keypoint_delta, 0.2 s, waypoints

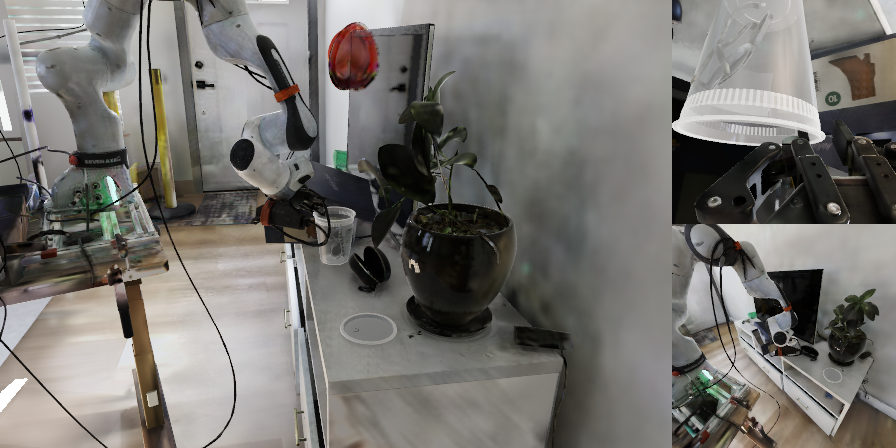R -52 433 1264, 44 62 65, -84 4 53, 28. Camera 567, 0 35 94, 100 0 0

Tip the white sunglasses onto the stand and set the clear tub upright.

R500502500505499499497500503
